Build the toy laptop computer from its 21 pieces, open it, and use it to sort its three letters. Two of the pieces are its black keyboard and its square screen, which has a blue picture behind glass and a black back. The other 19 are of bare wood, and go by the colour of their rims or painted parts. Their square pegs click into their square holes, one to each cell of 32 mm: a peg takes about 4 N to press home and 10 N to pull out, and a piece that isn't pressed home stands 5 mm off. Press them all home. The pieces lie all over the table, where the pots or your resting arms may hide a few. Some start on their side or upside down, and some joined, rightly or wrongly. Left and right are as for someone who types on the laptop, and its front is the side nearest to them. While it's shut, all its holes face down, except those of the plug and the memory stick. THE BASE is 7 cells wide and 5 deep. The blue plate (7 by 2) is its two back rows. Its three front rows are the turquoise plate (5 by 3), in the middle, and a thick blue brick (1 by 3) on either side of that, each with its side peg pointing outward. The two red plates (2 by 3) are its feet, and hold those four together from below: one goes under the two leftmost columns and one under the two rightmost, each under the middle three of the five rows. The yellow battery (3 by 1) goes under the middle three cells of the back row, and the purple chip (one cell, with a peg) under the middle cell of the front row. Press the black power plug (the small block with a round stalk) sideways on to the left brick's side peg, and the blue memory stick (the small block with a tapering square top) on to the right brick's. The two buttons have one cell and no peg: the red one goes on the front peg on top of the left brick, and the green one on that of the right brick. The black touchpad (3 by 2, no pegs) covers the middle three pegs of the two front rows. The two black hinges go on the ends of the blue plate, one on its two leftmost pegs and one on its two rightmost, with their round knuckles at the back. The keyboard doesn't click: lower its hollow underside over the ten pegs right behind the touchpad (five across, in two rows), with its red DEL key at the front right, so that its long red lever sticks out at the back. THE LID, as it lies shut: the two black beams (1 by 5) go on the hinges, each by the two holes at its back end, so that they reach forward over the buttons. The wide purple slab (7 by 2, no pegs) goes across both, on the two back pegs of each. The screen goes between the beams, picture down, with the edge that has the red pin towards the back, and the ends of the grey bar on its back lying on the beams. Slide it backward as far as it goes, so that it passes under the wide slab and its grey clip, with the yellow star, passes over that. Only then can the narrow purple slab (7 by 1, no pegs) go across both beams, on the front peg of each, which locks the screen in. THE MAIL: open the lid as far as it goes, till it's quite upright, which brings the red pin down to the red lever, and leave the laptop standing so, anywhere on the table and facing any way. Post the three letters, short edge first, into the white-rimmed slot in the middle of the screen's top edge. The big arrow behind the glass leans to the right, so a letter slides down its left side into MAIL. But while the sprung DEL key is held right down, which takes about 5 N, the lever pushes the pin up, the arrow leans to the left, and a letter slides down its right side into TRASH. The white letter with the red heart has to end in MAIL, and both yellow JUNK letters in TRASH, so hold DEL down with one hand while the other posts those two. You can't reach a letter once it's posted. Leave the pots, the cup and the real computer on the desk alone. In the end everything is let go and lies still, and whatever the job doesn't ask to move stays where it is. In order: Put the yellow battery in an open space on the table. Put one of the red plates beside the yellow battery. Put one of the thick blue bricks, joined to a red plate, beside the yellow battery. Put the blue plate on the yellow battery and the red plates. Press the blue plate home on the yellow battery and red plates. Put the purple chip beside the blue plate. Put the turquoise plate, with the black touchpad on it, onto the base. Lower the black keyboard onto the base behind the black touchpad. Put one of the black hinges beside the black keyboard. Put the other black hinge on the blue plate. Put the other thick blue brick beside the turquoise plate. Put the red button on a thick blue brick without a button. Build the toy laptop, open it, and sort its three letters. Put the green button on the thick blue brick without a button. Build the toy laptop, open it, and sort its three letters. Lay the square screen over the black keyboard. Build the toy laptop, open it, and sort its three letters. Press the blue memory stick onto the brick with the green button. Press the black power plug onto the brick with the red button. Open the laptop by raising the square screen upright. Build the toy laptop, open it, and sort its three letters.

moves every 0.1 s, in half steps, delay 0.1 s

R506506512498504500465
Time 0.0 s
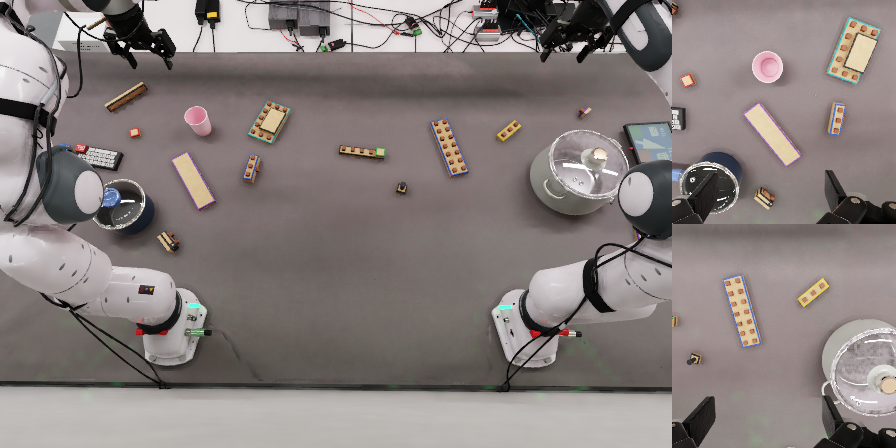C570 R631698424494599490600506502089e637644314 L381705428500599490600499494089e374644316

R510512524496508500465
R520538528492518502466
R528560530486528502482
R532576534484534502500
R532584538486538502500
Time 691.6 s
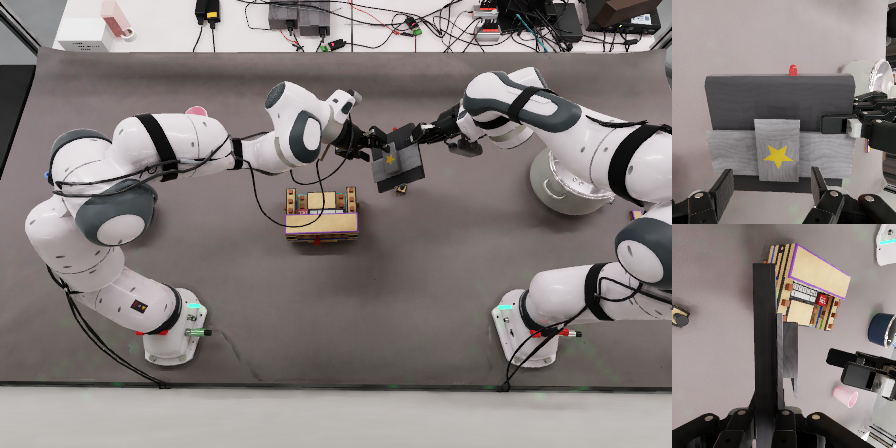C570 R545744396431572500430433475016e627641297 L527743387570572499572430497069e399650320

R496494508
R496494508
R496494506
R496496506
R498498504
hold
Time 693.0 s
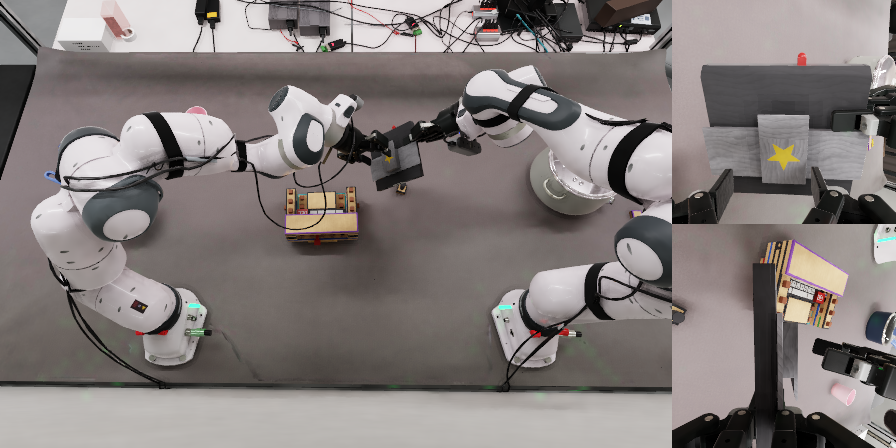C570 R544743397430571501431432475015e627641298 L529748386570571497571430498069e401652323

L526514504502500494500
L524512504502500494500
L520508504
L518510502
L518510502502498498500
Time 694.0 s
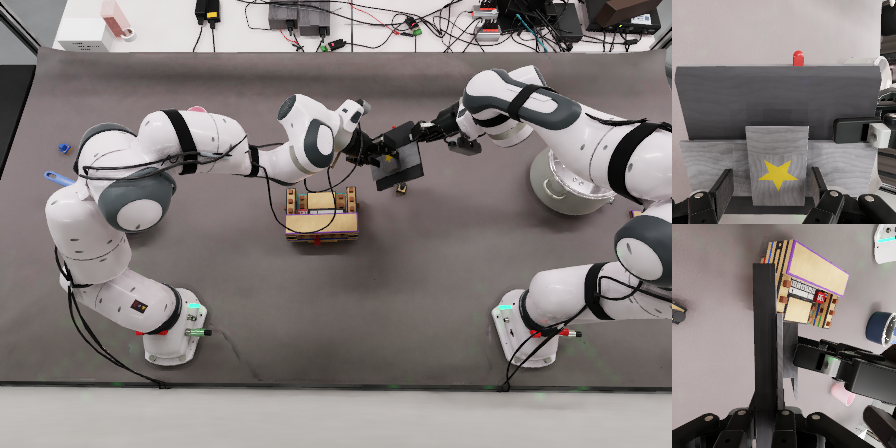C570 R544743397430571501431432475015e627641298 L535752387573568498568427496069e404656328

L510502498
L508500498
L506500498
L506500498
L506502496
L506502496
L506502496
L504502496
L504502496
L504502498
L502502498
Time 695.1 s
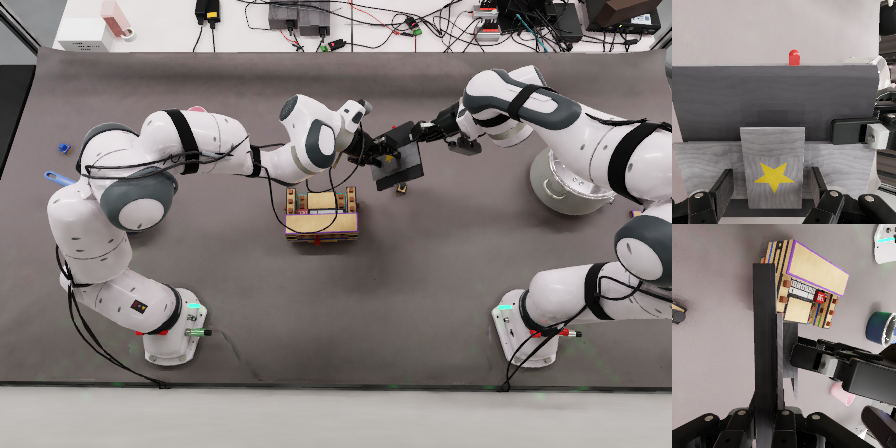C570 R544743397430571501431432475015e627641298 L536752387573568498568427496069e405657328

hold
hold
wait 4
L500502502502498502460
L498502502502498502460
L498502502502500502460
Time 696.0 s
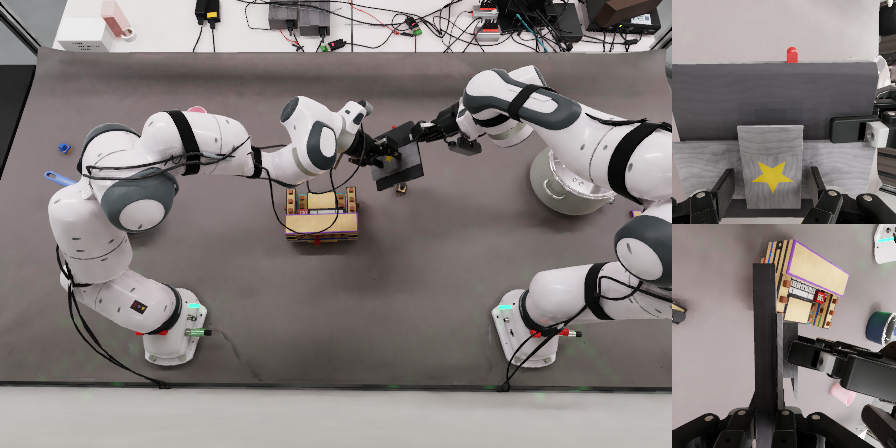C570 R544743397430571501431432475015e627641298 L536752387573568499568427495049e405657328

L498500500500500502460
L496502500500500502460
L496502500500500502460
L496502500500500502460
hold
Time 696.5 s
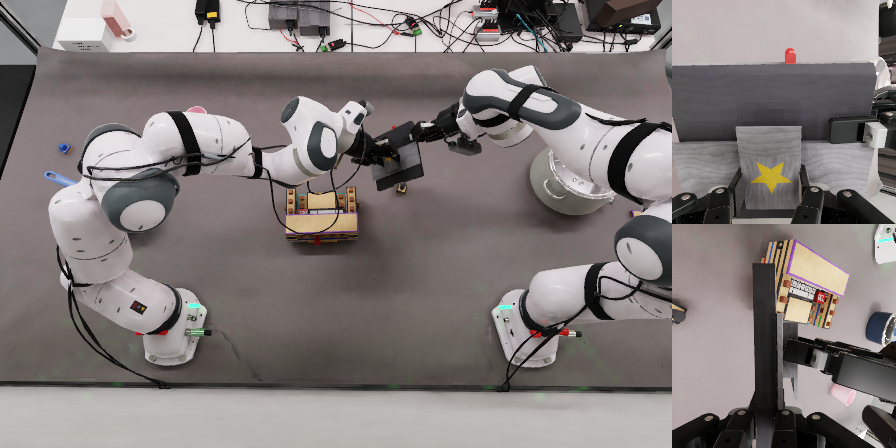C570 R544743397430571501431432474016e627641298 L537752387573568500568427495047e405657328

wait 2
L496502500
L496502500
L496502500
L496502500
L496502500
L496502500
L496502500
L496502500
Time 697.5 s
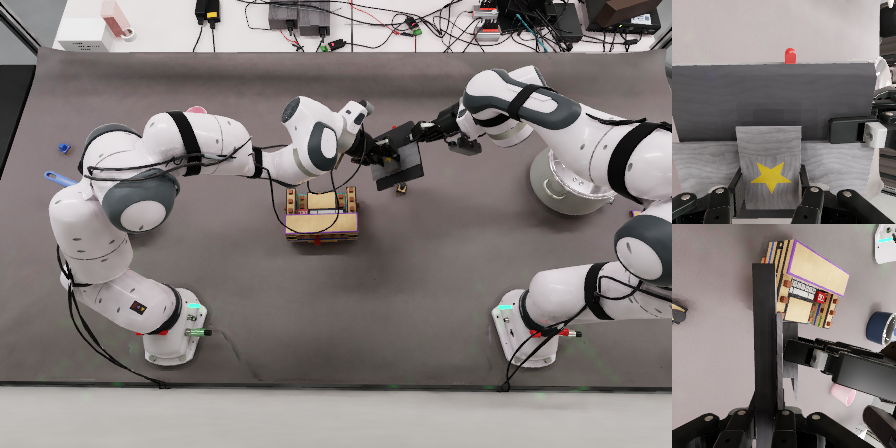C570 R544743397430571501431432474016e627641298 L537752387573568500568427495047e406657327

L496502500
L496502500
hold
L496502500
L496502500
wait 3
R500498498500500500530
R500498498500500500530
R500498498500500500530
R502502500500502500519 L502494498
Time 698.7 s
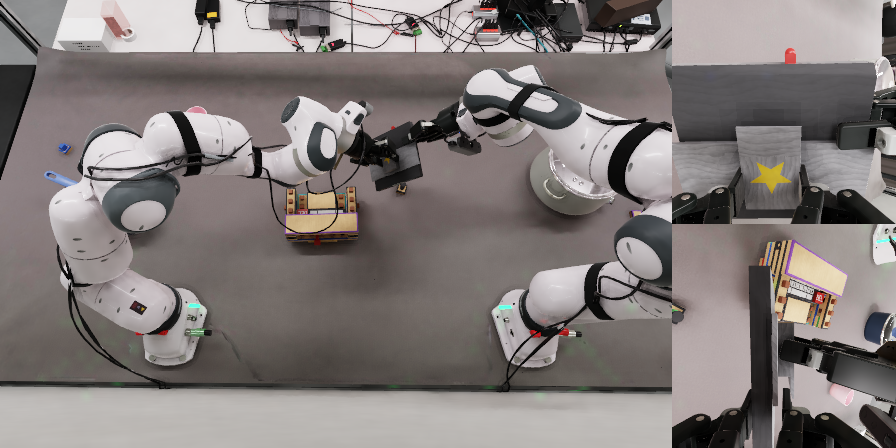C570 R543742397429571500432432474037e627641298 L534755388572570500570428496047e406657328

R508508500500502498507 L514482492
R508510500 L520476490
R510512498 L518476490
R510512500 L518476492
R510512500 L518476492
R510512500 L518476492
R510512500 L518476492
R510512500 L518476492
R520490504506504498500 L518476494
R532468510510504498500 L514478496
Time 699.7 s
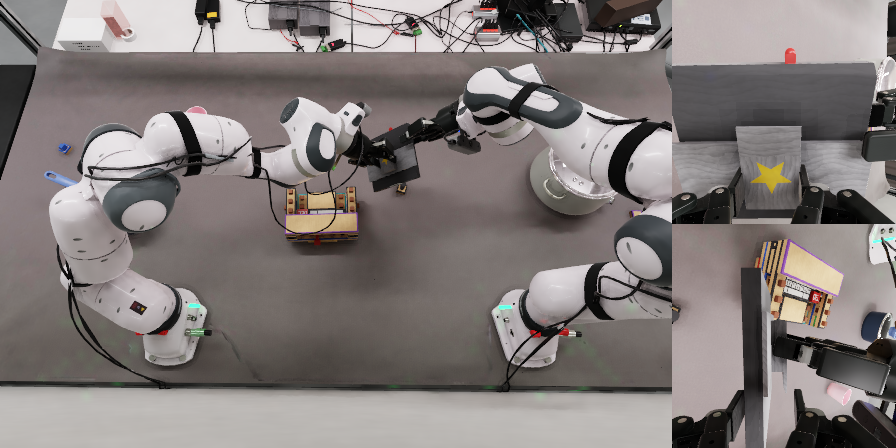C570 R543742397429570500432431475045e628641297 L535754387572569499569428495047e406657328

R546452508510504498500 L508484500
R556442504508502498500 L502490502
R552456492 L500492502
R546476486500500496500 L500494502
R540494484498498494500 L500494502
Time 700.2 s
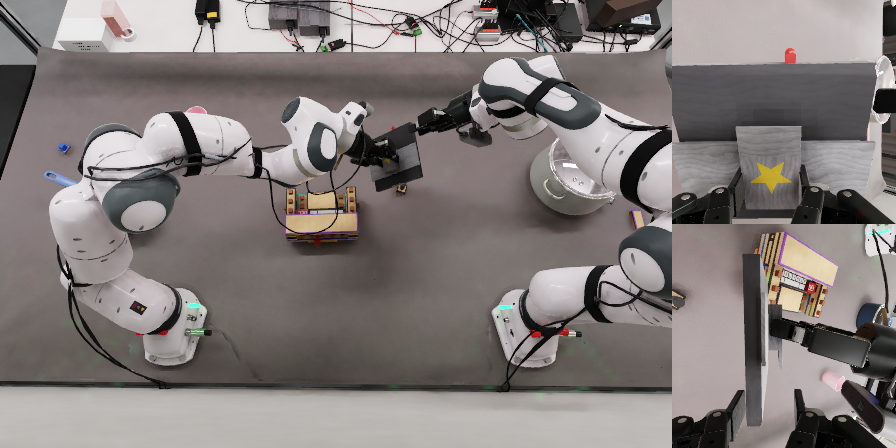C570 R549732400427569504433431474045e628641292 L536753387572569499569428495047e406657327

R536504484496498492500 L500494502
R532508486496496492500 L500494502
R530510488496496492500 L500494502
R528510488496496492500 L500494502
R524508490496498494500 L500494502
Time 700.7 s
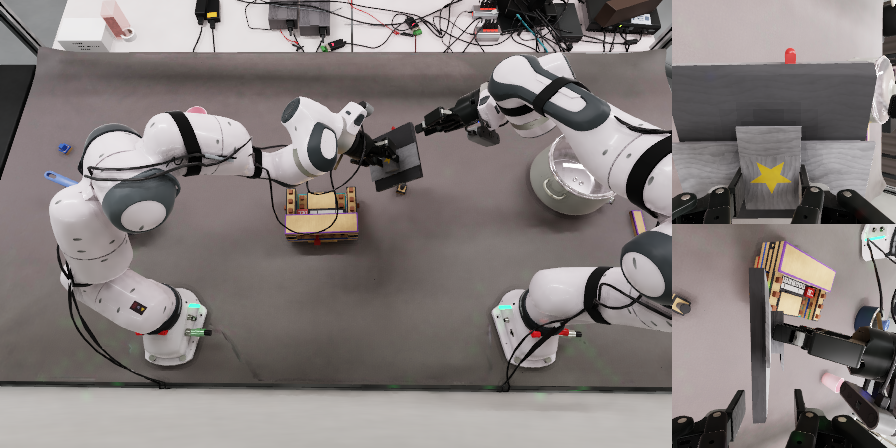C570 R552731398428569502433430475045e629641290 L536753387572569500569428495047e406657327

R522508490498498494500 L500494500
R520508492498498494500 L500496500
R518508492500498492500
R516508494500498492500
R516508494500498492500
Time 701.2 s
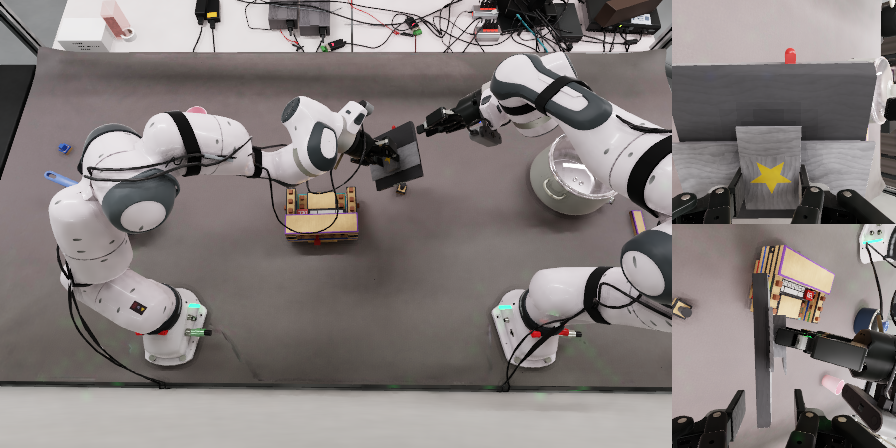C570 R553731398428569501433430475045e629641290 L536752387573569500569427495047e406657327

R516506494500498494500
R516506494500498494500
R516506494500498494500
R516506494500498494500
R516506494500498494500
R514506494500500494500
R510504496
R506504496
R504504496
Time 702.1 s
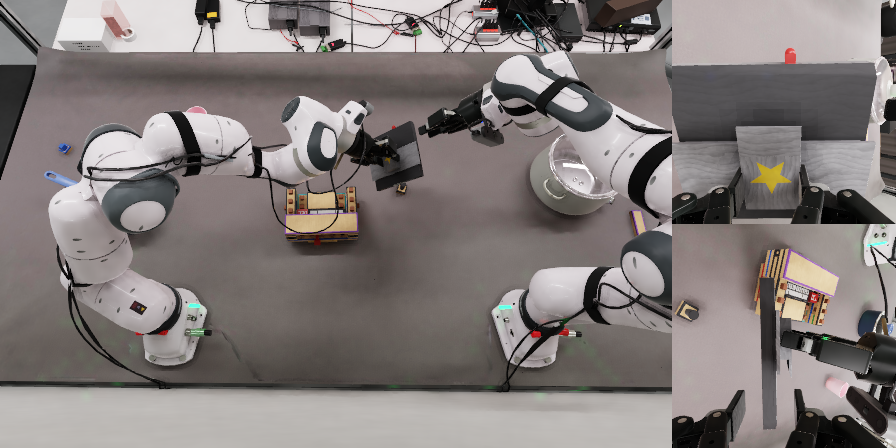C570 R554732398429570501432431475045e629641289 L536752387573569500569427495047e405657327

R504504498
R504504498
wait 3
R514474510506502498520 L488482498510508502490
R528446518510504498520 L476464498520514506490
R554440518508506496519 L468464498530524512490
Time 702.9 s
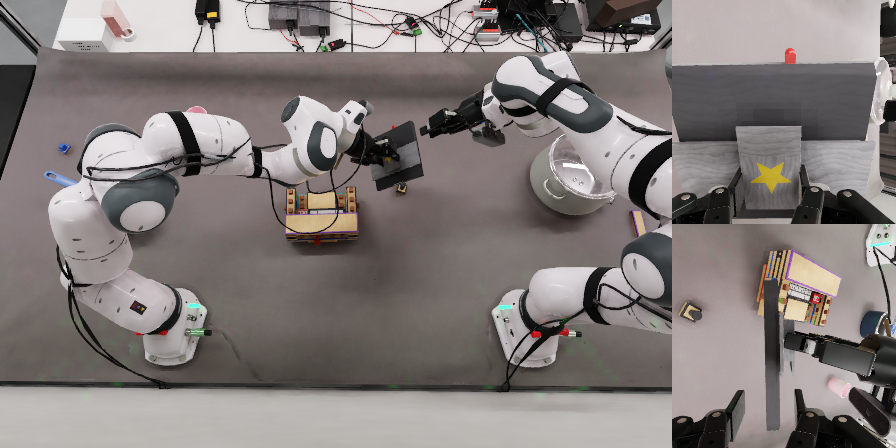C570 R556731398430571502430433475058e629641287 L536751387573568500568427493047e405656326

R574442514504506494507 L460474496536530516490
R564458510500504494500 L460490498530526516490
R570478506496502494500 L462502498530524516490
R574492504494502492500 L466508500530526516490
R582500504494502490500 L468510500530528518490
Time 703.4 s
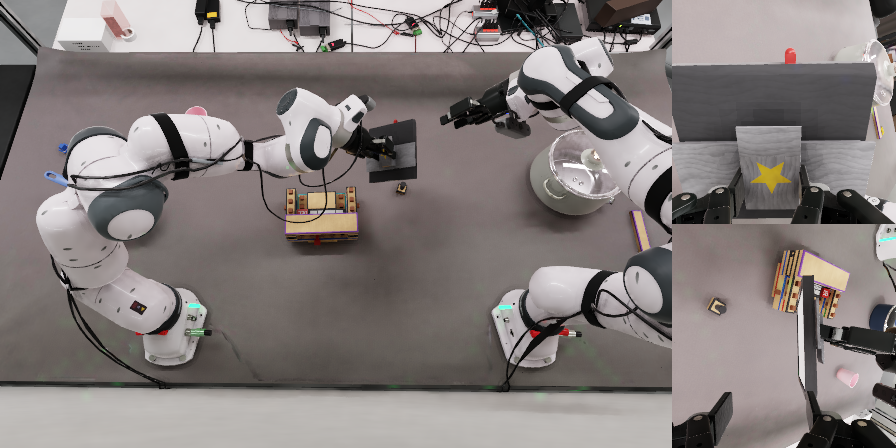C570 R570724399434575505426437476065e629641281 L532746387569573502570435471047e402653323

R560498506496500494500 L474508500524522514490
R560498504496500494500 L476506500524520514490
R566500502496500492500e490500500 L476504500526522514490
R578502502496502490500e488502500 L474504498528526516490
R560498504498502494500 L478504498524522512490
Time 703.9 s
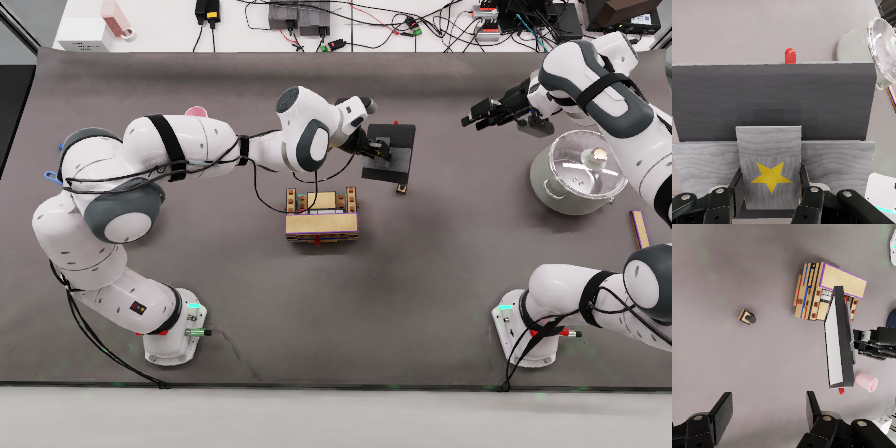C570 R586725398439579503422441481065e629641280 L529747387564577503569444455047e401651321

R562500502500500494500 L476504500524522512490
R564504500500498492500 L474506500526524514490
R578508498500498490500 L472506500528528516490
R560504500500496494500 L476504500522522514490
R564506498500496494500 L476502500522524514490
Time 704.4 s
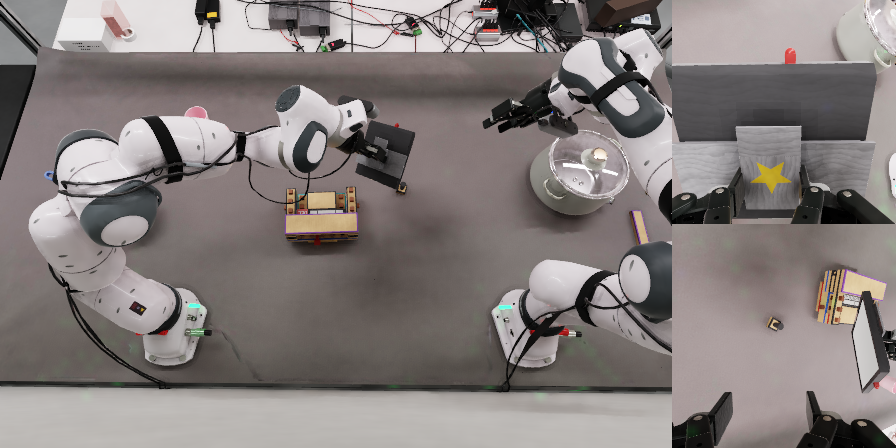C570 R600727397444583502418445485065e628641280 L526747387560580504566454440047e400651320

R570508494500496494500 L476504502524526514490
R580512494500496492500 L474504502528530514490
R562508496502496496500e490500504 L478504502524522512490
R564510494502496496500e488500504 L478504500524524512490
R568512490502496492500 L476504500524526514490
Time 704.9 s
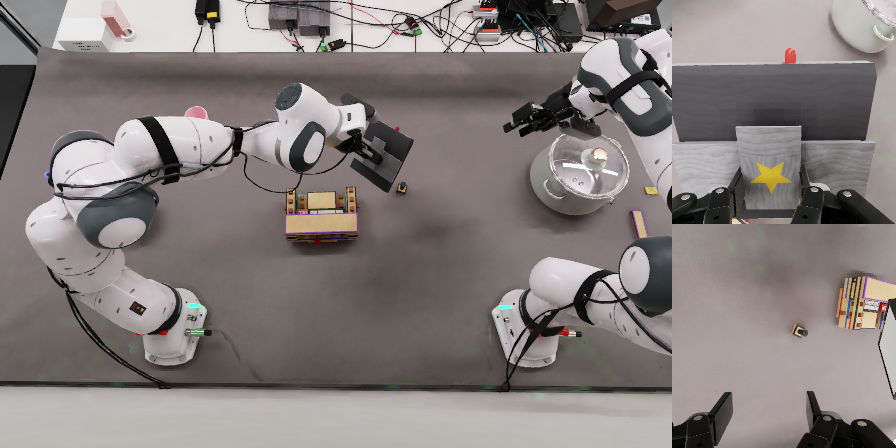C570 R613729395448586501415449488065e628641280 L523747387556583505559464428047e400650318

R578516486502496490500 L474504500526530516490
R556512490504496492500 L478504502522524514490
R558514488502496494500 L478504502522524514490
R566518484502496494500 L476504500522526514490
R580520482502496492500 L474506500524530516490
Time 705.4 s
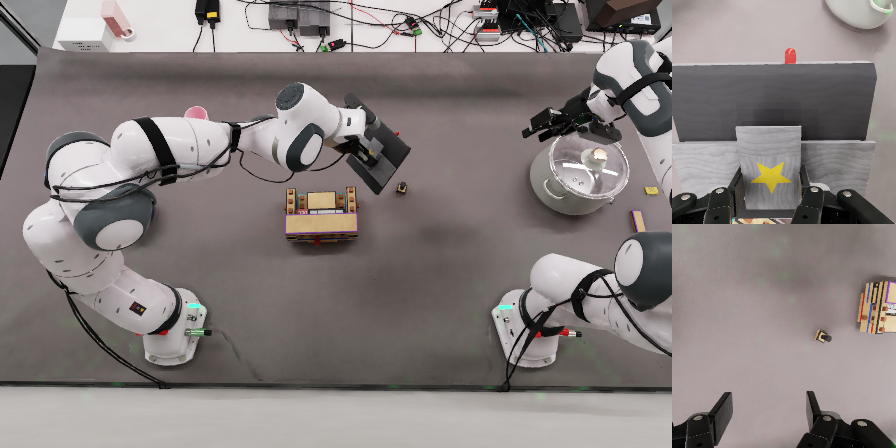C570 R627732392454589500411455490065e627641280 L520748387551586507550476417047e399649317

R562516486504496496500 L478504500520524512490
R562516484502496496500 L478504502522526512490
R566518482502494494500 L476504502522528514490
R576520478502494492500 L474506502524532516490
R558516484504494494500 L478504502520524514490
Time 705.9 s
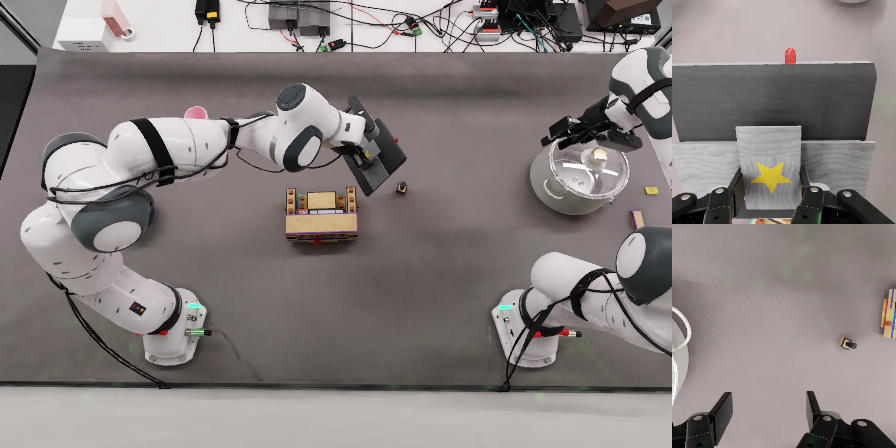C570 R641735388459591499409459492065e627641280 L517749387547588508538488408047e398648317

R560518482504496494500 L478502502520526512490
R564522480502496494500 L476504502522528514490
R576526478502496492500 L472504502524532516490
R560520486504496494500 L476504504520526514490
R562524486504496494500 L476502504520526512490
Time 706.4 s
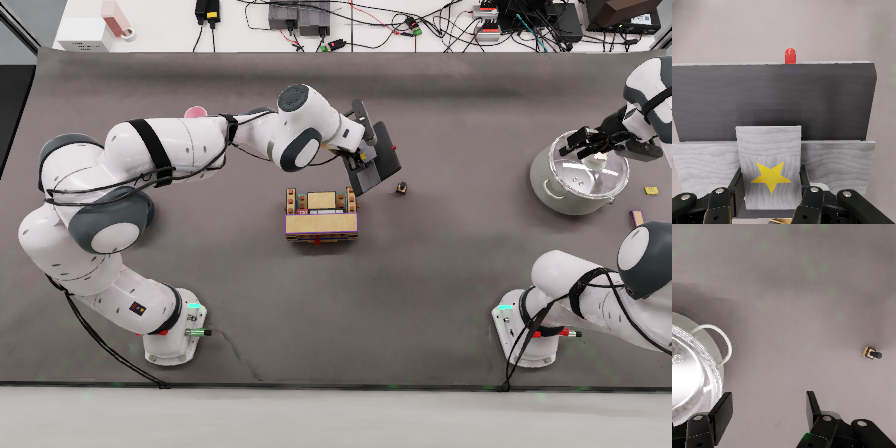C570 R654739382463593498407463495065e628641281 L514750387542590509525498403047e398648316

R566526484506496492500 L476504504520528514490
R578532480506496490500 L474506504522532516490
R562528490506494494500 L476504504518526514490
R564530486506494494500 L476504504518528512490
R568532486504494492500 L476504504520530514490
